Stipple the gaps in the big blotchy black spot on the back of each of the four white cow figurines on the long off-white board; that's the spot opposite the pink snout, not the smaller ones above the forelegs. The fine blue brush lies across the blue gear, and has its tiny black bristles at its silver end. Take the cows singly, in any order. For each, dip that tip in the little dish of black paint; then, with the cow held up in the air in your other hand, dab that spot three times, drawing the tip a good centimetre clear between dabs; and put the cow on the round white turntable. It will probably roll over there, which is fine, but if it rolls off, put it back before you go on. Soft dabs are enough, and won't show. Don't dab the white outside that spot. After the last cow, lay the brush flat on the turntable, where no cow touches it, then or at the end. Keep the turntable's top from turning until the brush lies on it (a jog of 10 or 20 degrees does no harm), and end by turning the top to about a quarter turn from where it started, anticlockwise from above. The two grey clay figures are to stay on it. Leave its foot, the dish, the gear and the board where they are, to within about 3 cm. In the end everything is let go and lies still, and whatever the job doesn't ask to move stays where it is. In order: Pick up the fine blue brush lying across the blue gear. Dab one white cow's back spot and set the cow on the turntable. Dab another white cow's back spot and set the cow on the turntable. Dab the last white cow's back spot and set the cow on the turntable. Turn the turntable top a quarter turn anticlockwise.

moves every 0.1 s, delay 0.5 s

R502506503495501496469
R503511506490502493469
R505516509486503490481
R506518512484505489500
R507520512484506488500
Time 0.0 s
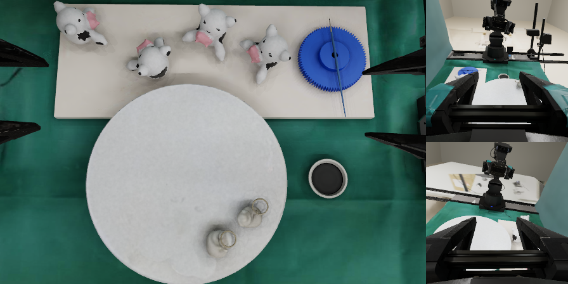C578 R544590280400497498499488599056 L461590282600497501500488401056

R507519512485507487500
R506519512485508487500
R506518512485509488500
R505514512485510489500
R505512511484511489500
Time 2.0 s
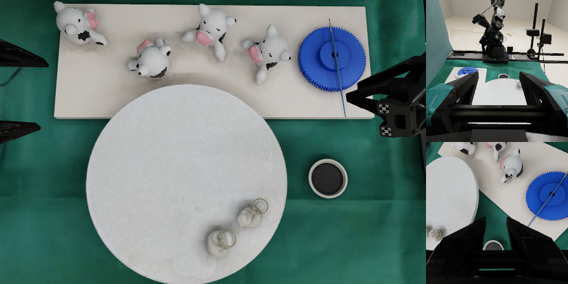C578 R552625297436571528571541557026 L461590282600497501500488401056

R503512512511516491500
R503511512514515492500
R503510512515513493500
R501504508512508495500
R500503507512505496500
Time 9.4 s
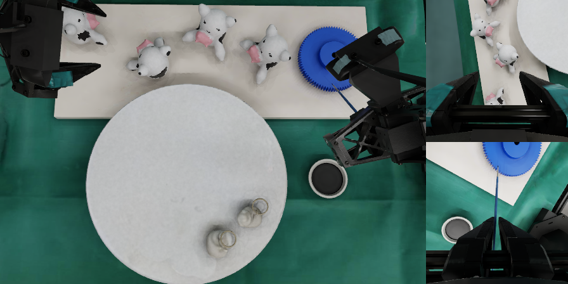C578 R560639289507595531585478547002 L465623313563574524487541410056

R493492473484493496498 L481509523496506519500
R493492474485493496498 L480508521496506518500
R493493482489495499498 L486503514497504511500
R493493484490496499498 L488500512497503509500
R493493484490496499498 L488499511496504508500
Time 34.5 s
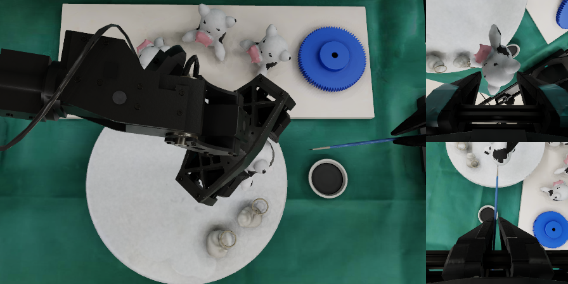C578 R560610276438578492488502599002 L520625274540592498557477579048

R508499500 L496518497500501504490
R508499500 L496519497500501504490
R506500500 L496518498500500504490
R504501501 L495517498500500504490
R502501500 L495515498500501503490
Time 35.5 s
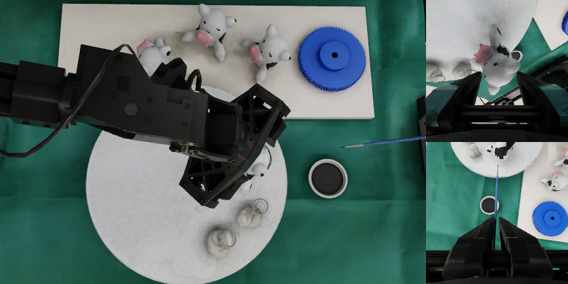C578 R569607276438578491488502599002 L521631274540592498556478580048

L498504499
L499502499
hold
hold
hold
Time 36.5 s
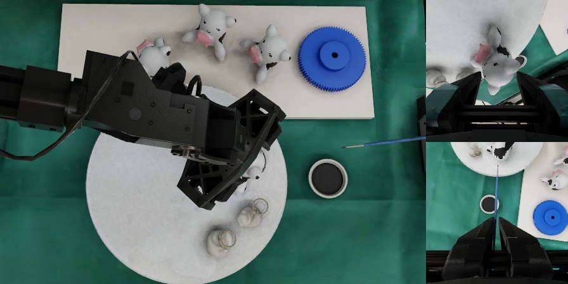C578 R569608276438578491488502599002 L519635273537593498557479580048

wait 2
R499503499500500496498 L493487503501501501500
R498507498501500492498 L486474505501503501500
R498505498501500493498 L488474505
R498505497501500491498 L485479513502508500500
R497508497501501488498 L481489524503513503500
R496511497501501485498 L477495532504516504500
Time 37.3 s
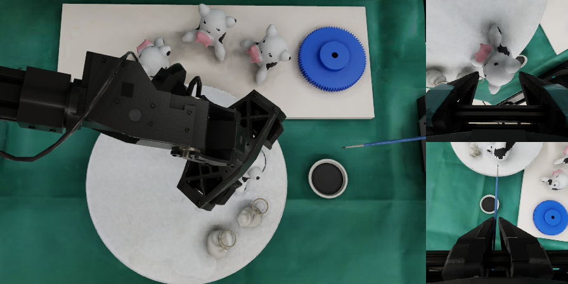C578 R569609276440579492489502599002 L519635273536593498557480579055

R496511496501500485498 L477498535504517504500
R496511496501500484498 L477500533504517504500
R496510496501501485498 L477501531503517505500
R497510496501501484498 L477501531503518505500
R497510496501501484498 L477501531504518505500
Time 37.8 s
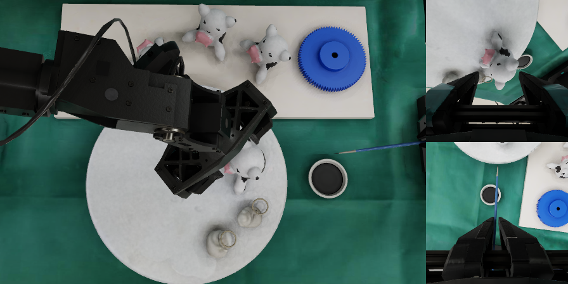C578 R568613275453588493490502599002 L512630276532595496570480569055

R497510496501500484498 L478501532504517504500
R497510495501500485498 L477501531504517504500
R496510494501500485498 L477502531504517504500
R497510495501501485498 L477502532504517505500
R497510495500501484498 L477502532505518505500
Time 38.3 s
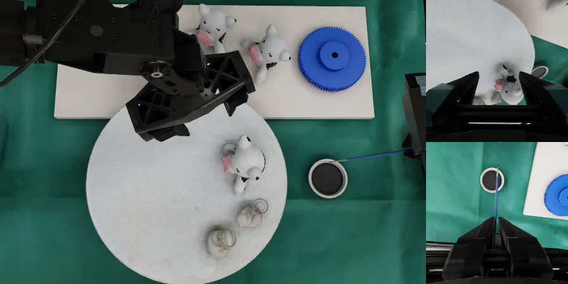C578 R566620273478597495492503600002 L502633289521597493589483542055

R497509495500501485498 L477502531505517505500
R498505497500500490498 L484500522503511503500
R498504498500500492498 L486499519503509502500
R498504498500500492498 L487499518503509502500
R498503497500501492498 L487499519503509502500
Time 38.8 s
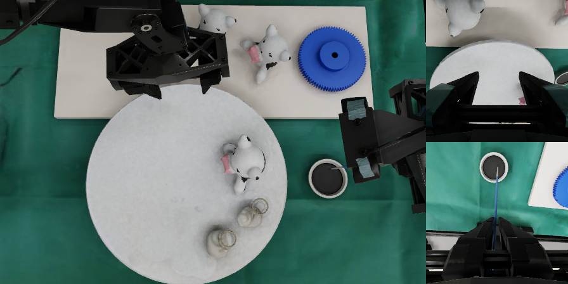C578 R564627271506600498494503600002 L491637301510599494599491509055

R499501498500501494498 L489498517502506501500
R499500498500500496498 L490498515502505501500
R500500498500500496498 L492497513502504501500
R499499498500500497498 L492497512502504501500
R500499498500500497498 L492497511502504501500
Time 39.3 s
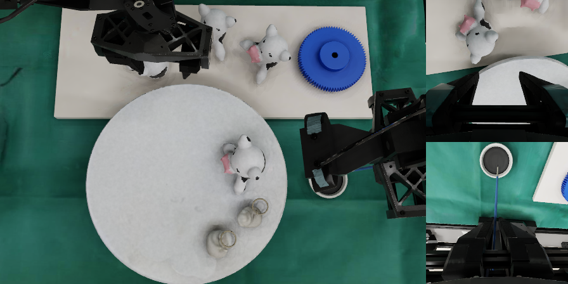C578 R563631270521598498495503600002 L486639308504600496600495491055

R500499498500500497498 L493497511502504500500
R499499498500500497498 L493497511502504500500
R500498499 L494496510
R500496499 L496496507
R500496499 L498495506
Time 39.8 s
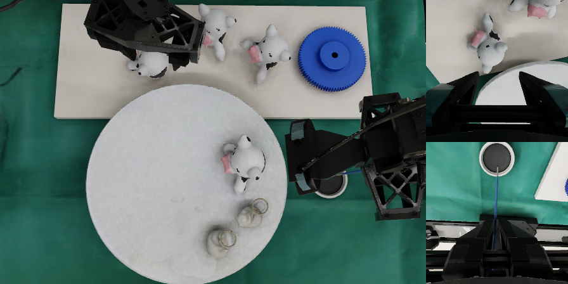C578 R562633270529596499496502600002 L482640313501600498598499481055

R501496499 L499495504
R500495499 L499495504
R500496499 L499497503
R500496499 L499498503
R500497499
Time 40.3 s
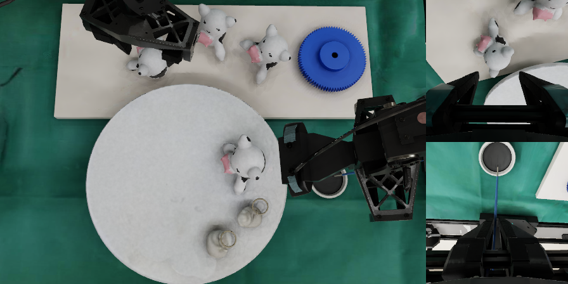C578 R562634270533595500496502600002 L480640314499600499597500477055

R500498500
hold
hold
hold
hold
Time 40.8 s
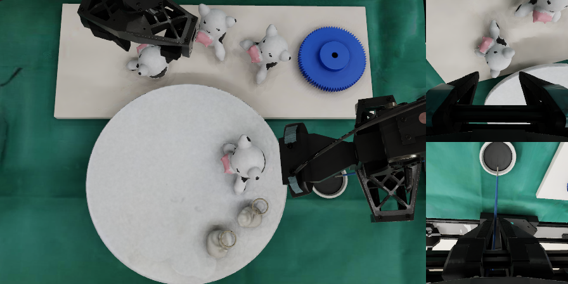C578 R562633269533595499496502600002 L480639315500600500597500477055

L500503499
L500507499
L500508500500500501500
L500510500
L499513499
L500515499
L499515500
R500501500 L500514499
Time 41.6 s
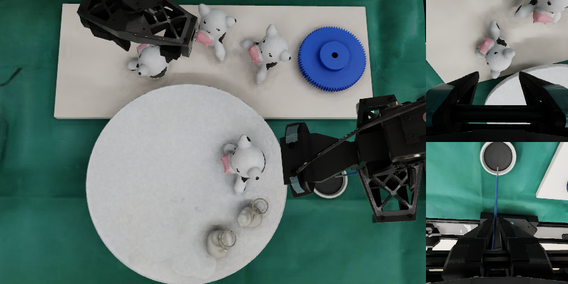C578 R562633269532595499496502600002 L480640316501600500597499477055

R500503500 L499515499
R500504500 L499516499
R501505500 L499516498
R502506500 L499516498
R503507500 L500516499
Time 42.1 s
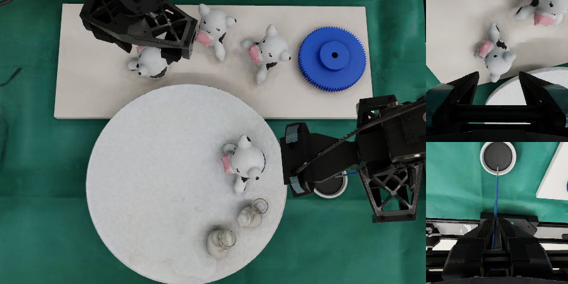C578 R562633269532595499496502600002 L480642316501600501597499477055

R503507501 L499514499
R502509501 L499513499
R502512501 L499513498
R502513501 L499514498
R502514501 L499512498
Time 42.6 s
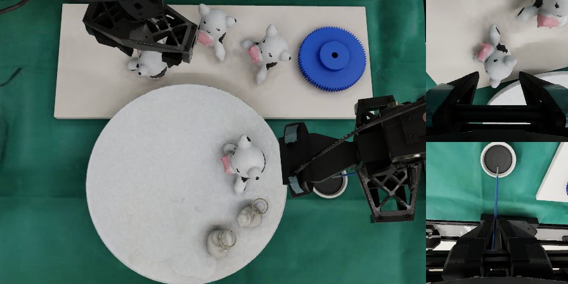C578 R561633269530595499496502600002 L480646316501600501597499477055

R501513501 L499510498
R501512501 L499508498
R503510501 L499507499
R503508501 L499507498
R503508501 L499505498
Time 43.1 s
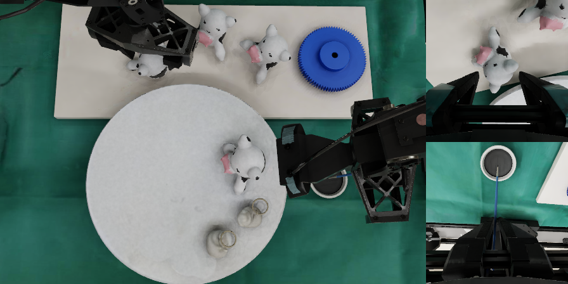C578 R561635269530595499496502600002 L480648316501600501597499477055

R504508502 L500503499
R504507502 L500502499
R503507502
R503507502
R504508501
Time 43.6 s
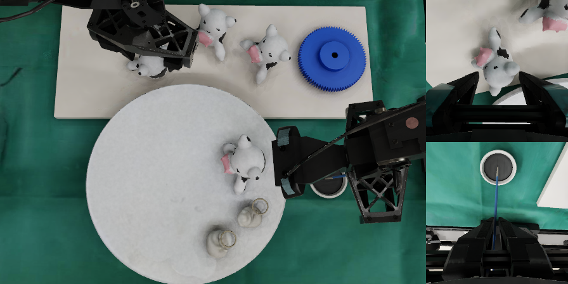C578 R560638269530595499496502600002 L480650316500600500597500477055

R503507502
R503507502
R504507502
R503507502
R504507502
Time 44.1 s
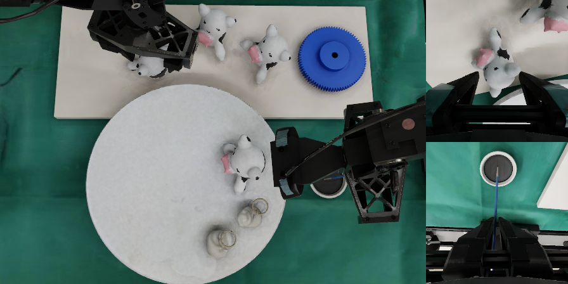C578 R560638269530595499496502600002 L480651316500600500597500477055

R503507501
R503507502
R503507502
R500500500500500500498
hold
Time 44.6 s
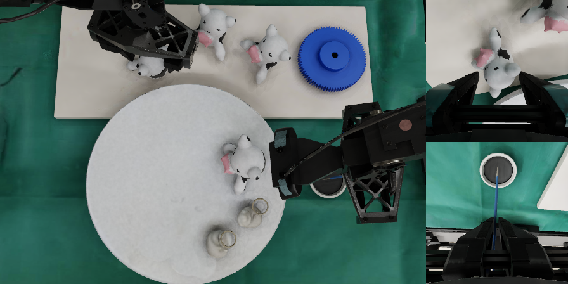C578 R559639269530595499496502600002 L480651316500600500597500477055

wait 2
L500500500500500500460
L500500500500500500460
L500500500500500500460
L500500500500500500460
L500500500500500500460
R503485501500500501498 L500483498500497499490
R506470502500500503498 L501465496500495498490
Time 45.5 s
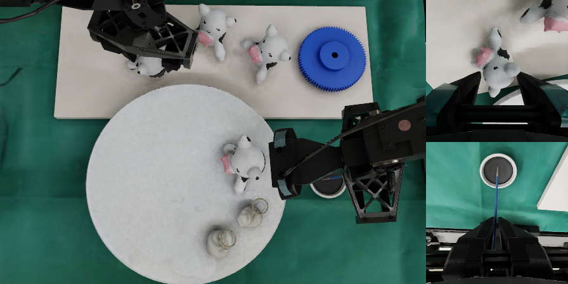C578 R559639269530595499496502600002 L480651316500600500597500477049

R500464502499499511498 L504453490499488495490
R492467503499499518498 L509447486499483491490
R485474504499499521498 L512452480498480490490
R483479504499499522498 L513457477498480490490
R483483505499499522498 L514464472497481490490
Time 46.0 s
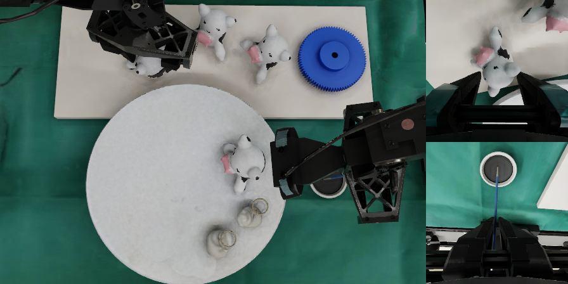C578 R560636269529596499496503600002 L479648315498600499598502481049

R483485505499499522498 L515469469496481490490
R483486506499499521498 L516475465495480490490
R483486507499499521498 L517479463495480490490
R483486507499499521498 L516481461495481491490
R483486507499500521498 L514483460494481491490
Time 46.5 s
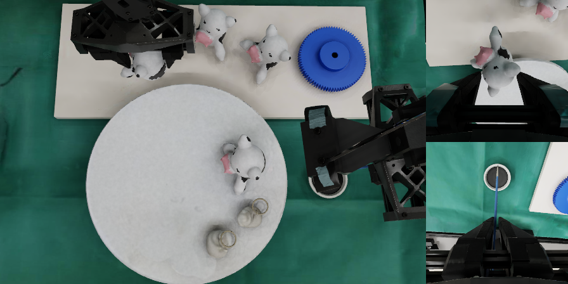C578 R556624269503600497494503600002 L482634308507600497599494509048

R482486506499500521498 L513484461494481491490
R482486506499500521498 L513485461494481492490
R479488506499500520498 L512485463494482492490
R477490504498500518498 L511486467495485492490
R478493504499500514498 L509487474497488494490
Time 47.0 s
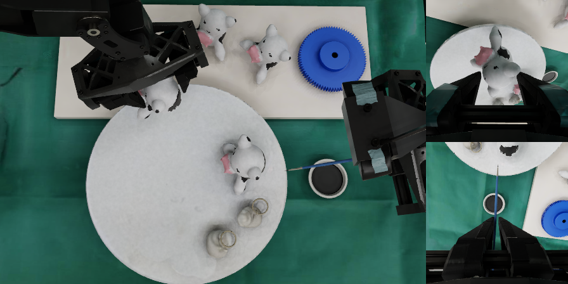C578 R549617271470595494490503599002 L488626293519598495590485542048

R480496503499501508498 L507489482498491495490
R482500502500501504498 L507489487498494495490
R483503501 L507488490498495495490
R483501501 L506489492499496496490
R485500501 L505489492499497496490
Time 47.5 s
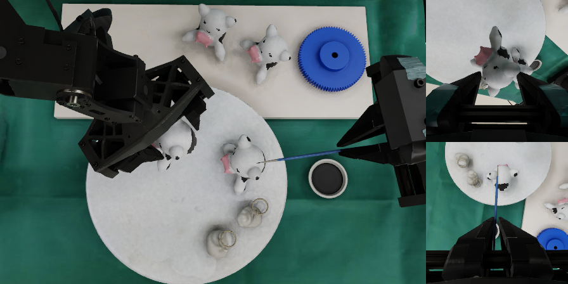C578 R541610272443581491487502599002 L494622277530595494571481567048

R486500501 L506489493499498496490
R486499501500501502498 L506488493499498496490
R486499501 L506488493499497496490
R487499501 L506488494499498496490
R490499501 L505489496499499497490
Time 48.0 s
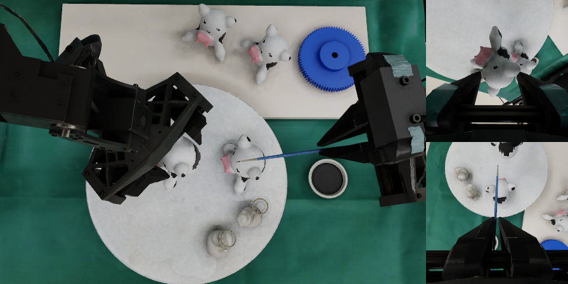C578 R536610272439578491487502599002 L495622273533594496564481575048

R493498501 L505490498500500497490
R495499501 L505490498
R495498501 L504491498
R495498502 L504491498
R495498501 L503493499
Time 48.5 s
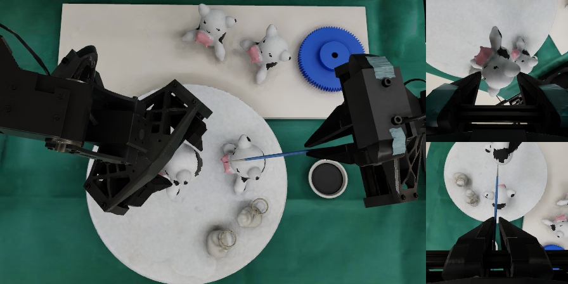C578 R532611272438578491488502599002 L496621270535594496560481577048

R496499501 L502494499
R498500501 L501496500
hold
hold
hold
